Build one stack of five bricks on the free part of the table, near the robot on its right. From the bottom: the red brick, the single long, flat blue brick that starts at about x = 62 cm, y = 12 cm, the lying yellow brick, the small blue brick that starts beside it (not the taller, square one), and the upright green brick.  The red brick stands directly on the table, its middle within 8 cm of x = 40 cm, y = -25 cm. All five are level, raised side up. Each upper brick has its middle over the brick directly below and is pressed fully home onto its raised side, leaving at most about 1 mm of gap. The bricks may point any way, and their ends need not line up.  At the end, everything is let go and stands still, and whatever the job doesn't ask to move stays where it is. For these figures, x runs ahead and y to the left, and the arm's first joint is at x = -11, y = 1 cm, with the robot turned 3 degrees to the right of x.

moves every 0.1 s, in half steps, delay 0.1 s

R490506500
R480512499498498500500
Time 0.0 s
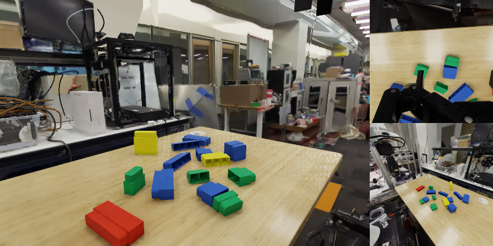C513 R554479346506599510426511434088e648398272

R456530500496498500500
R432544499494496500500
R438540499494498498500
R430546497492500498500
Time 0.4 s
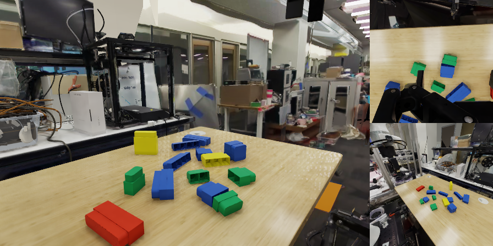C513 R549484346506599510428511432088e644395275

R420546498490500498500
R408550498490498500500
R424538498490500500500
R422544498490500498500
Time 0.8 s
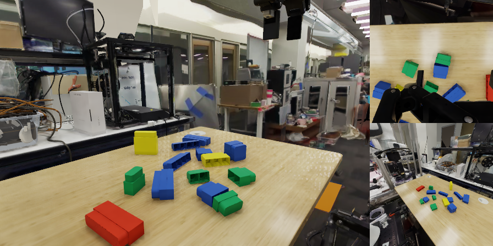C513 R542490346507599508429510430088e637390281

R420548498490500498500
R412556500490500500500
R428548501492500500500
R428552505492500500500
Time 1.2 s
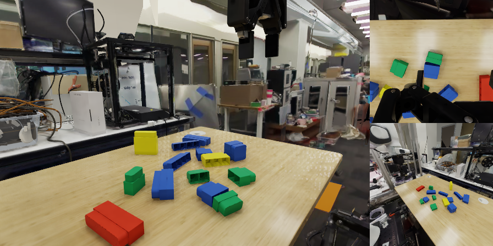C513 R533497345507600505430509429088e626386290

R426556507492500500500
R418562508494500500500
R432550509
R429554511498500500500
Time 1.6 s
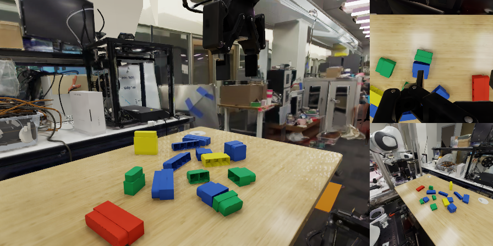C513 R524505344506600501431505428088e616384298

R427558513500498502500
R421564514
R419570512504498506500
R415574512506498508500
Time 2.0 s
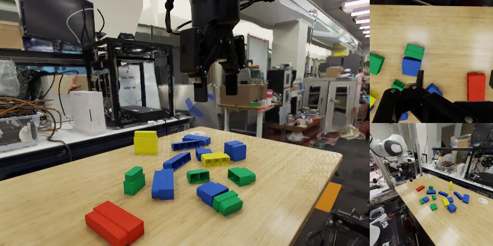C513 R515513345505600501432504426088e606384307

R427564511504498508500
R428564509506498510500
R425564511507498512500
R440548509506498510500
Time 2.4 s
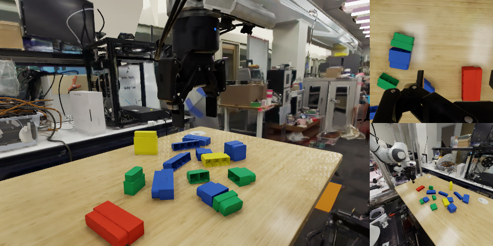C513 R505524345499600505434504425088e596387316

R438554505506498510500
R432558505507498512500
R430562505509498514500
R426572505509498514500
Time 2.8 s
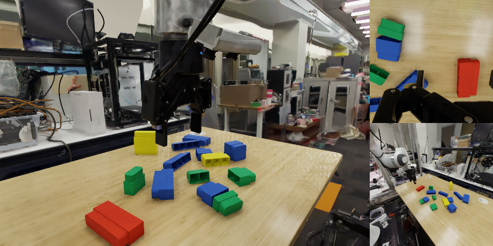C513 R497532346493599509435503424088e588391323

R424580504507498514500
R426578507507498514500
R426580509507498514500
R424582508509498514500
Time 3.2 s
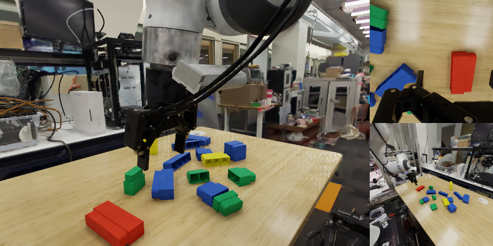C513 R490541345487598512437501423088e579396328

R436566509507498512500
R436566507507498512500
R440562507507498512500
R447550510508498510500
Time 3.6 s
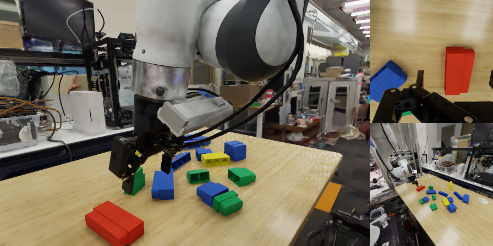C513 R482552345481597516438500422088e568405329

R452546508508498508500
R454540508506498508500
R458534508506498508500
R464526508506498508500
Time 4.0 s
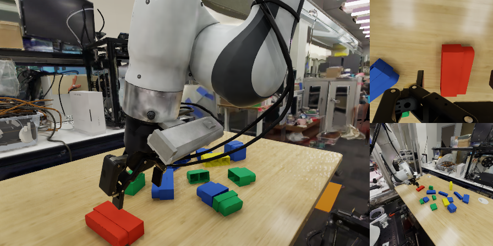C513 R478557345478596518438501421088e563409328

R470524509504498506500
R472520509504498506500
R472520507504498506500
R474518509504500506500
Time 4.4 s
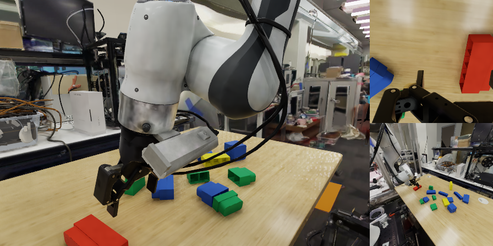C513 R476561346476595519439501421088e559413326

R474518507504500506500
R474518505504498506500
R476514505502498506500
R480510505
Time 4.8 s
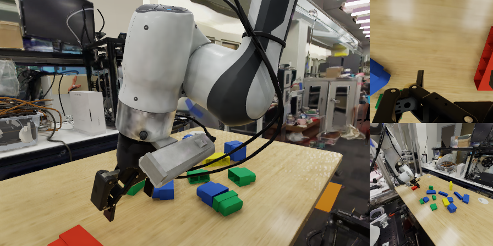C513 R474563346475595520439501421088e557415325

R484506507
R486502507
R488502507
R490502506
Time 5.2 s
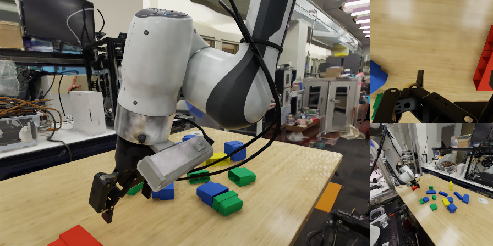C513 R473564346474594520439500420088e556416324

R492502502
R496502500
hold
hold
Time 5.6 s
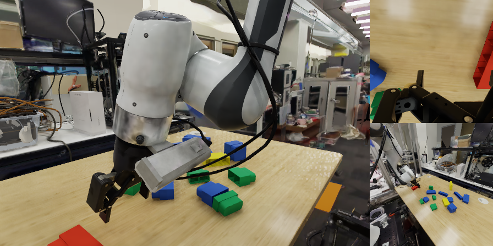C513 R471564346473594520440500420088e555417324

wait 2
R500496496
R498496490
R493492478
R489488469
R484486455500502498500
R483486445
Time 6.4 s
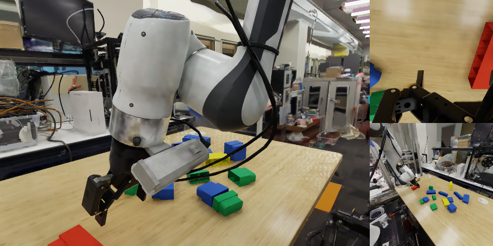C513 R470564343472594520440499420088e554417322

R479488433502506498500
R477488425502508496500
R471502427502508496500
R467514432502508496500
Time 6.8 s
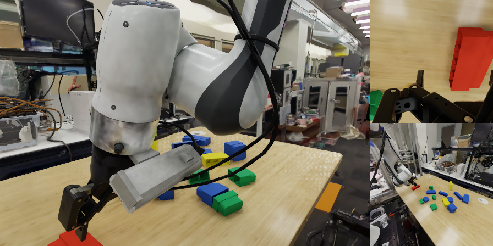C513 R465563332471594520440498420088e553418318

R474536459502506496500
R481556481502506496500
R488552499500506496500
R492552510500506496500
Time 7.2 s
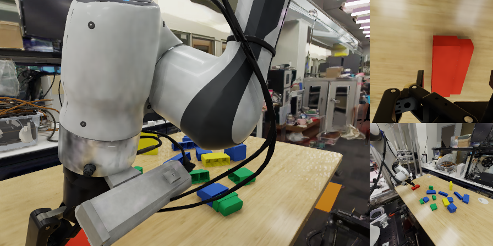C513 R462566326472594520439499420088e551420315

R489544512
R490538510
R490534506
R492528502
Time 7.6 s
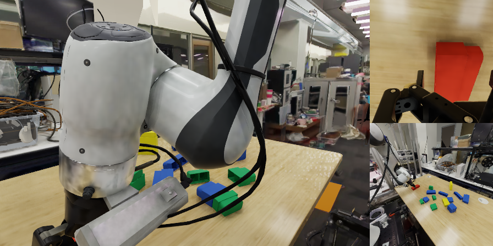C513 R462573327473594521438500421088e548425315

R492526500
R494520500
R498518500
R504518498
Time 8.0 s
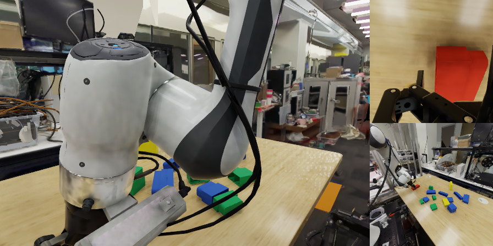C513 R461576328473594521438500421088e546429314

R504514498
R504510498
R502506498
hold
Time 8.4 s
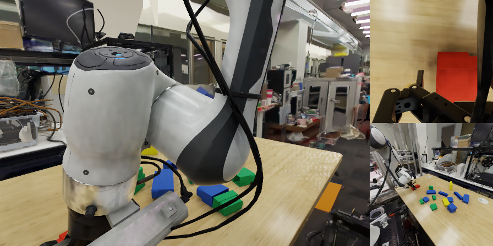C513 R462578327473594521438500421088e545430314

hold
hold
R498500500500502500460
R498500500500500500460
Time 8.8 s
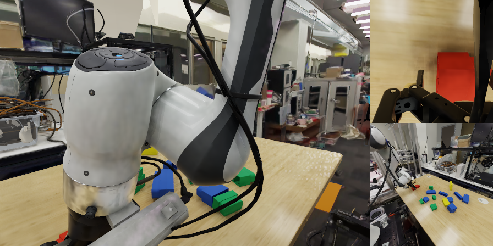C513 R462578327473594521438500422085e545430313

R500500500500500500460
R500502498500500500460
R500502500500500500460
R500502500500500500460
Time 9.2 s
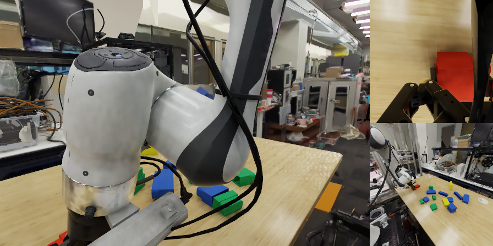C513 R462578327473594521438500422055e545430313

R502502500500500500460
R502502500500500498460
R502502500500500498460
hold
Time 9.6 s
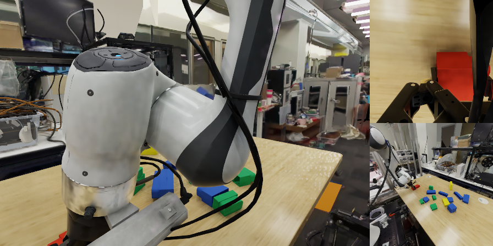C513 R461578327473594521437500422055e545430313

hold
hold
hold
hold
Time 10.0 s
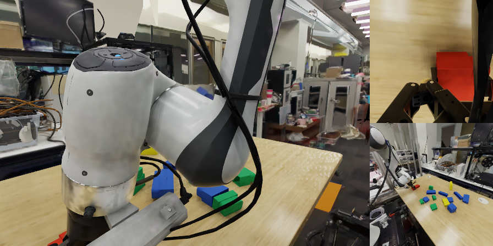C513 R461578327473594521438500422055e545430313

hold
hold
hold
hold
hold
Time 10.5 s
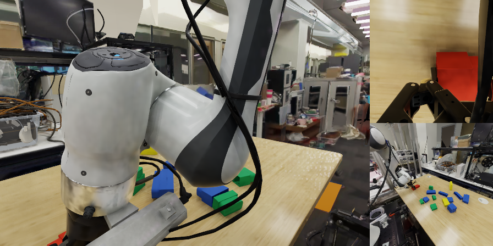C513 R461578327473594521438500422055e545430313

R502490500
R504478500
R504446500
R504414500
R525384521498500496490
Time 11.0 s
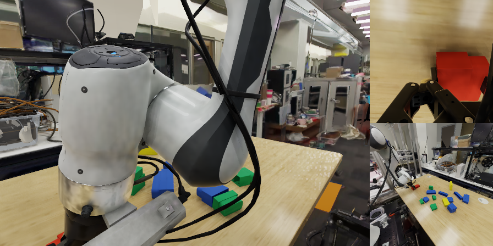C513 R460576327474594521438500422055e547427315

R550364540496500492490
R577376556493498488490
R595396564493498486490
R603416563491498484490
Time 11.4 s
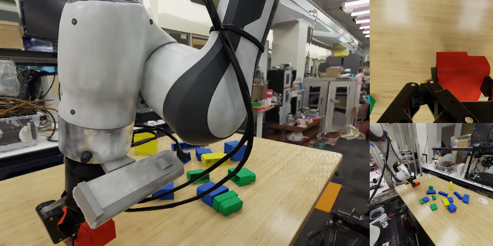C513 R464561333477596518438500421055e554418322

R588442544495498486490
R584448540495498486490
R582448540495498486490
R586444546493498484490
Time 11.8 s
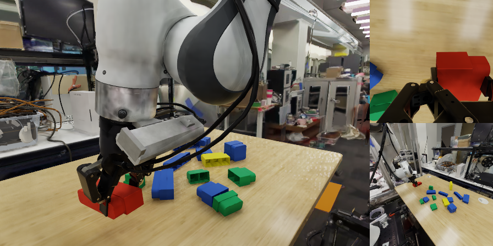C513 R473556341483598514439500421055e562411329

R574448541495498488490
R578450548495498488490
R582452548495498486490
R590452552495498484490
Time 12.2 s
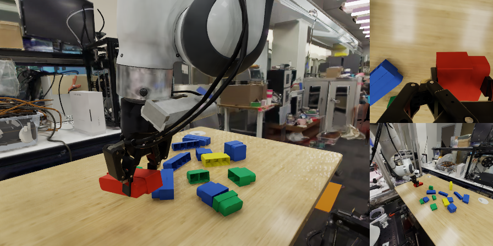C513 R481551347489599509439501420055e569406334

R574458541497498488490
R576460546497498488490
R580462548495498486490
R582462550495498486490
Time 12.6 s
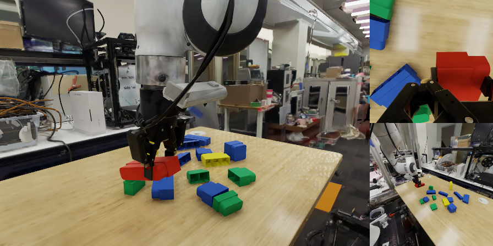C513 R490548355495600505440501420055e575403337

R585462556495498486490
R589462560495498484490
R574468545497498486490
R576468548497498486490
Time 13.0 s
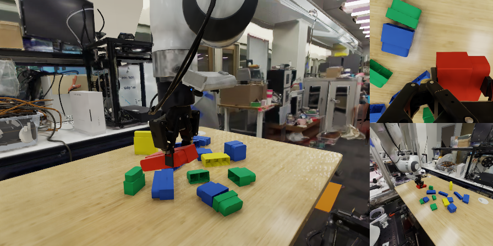C513 R501545364503600499442501419055e581400339

R578470548497498486490
R566472539497500488490
R570472547497500486490
R576472552495498484490
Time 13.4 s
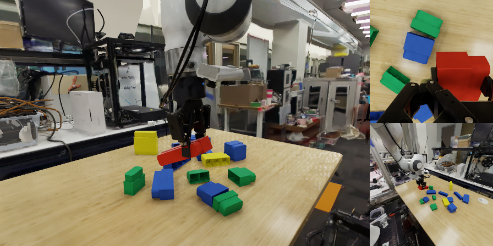C513 R508543370509600496443502418055e584399340

R581470560493498480490
R562472551497500486490
R561474557495500484490
R567474557493498482490
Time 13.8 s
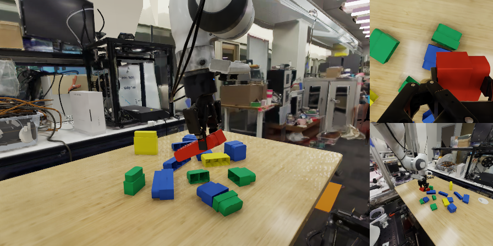C513 R518542377516598492444502417055e587398342

R575474566491498478490
R561478557495498482490
R561484561493498480490
R565488563491498476490
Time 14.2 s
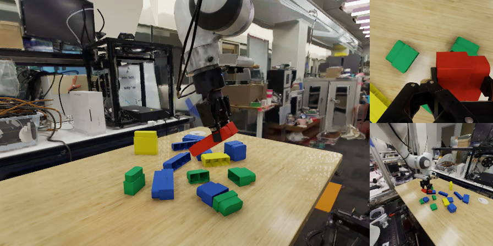C513 R527539384525596487447503416055e588399344

R573490571489496473490
R559494567493498478490
R563496573493496476490
R569496575493494472490
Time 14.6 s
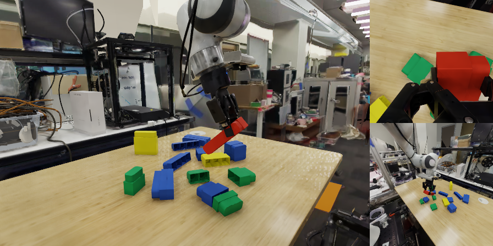C513 R536538390535592480448501415055e588401348

R576494582491492468490
R559494573495494474490
R561498575495494472490
R566498579493494470490
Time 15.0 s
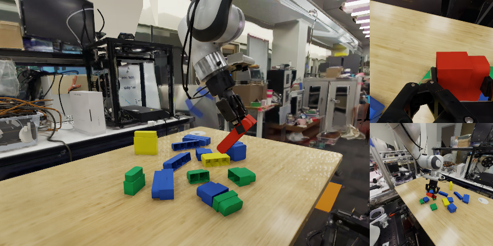C513 R546538399547585475451501413055e586407354

R576498586492492466490
R561498575495494472490
R560502577495494472490
R564502579495494468490
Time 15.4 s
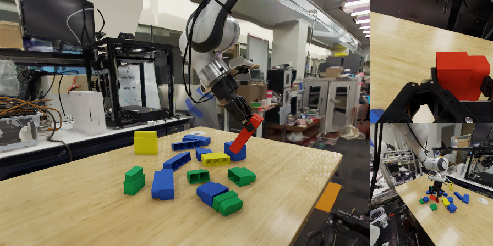C513 R555539406557576470454500411055e584413360

R574502588494492464490
R555500575497494472490
R555504577497492472490
R558504579497492470490
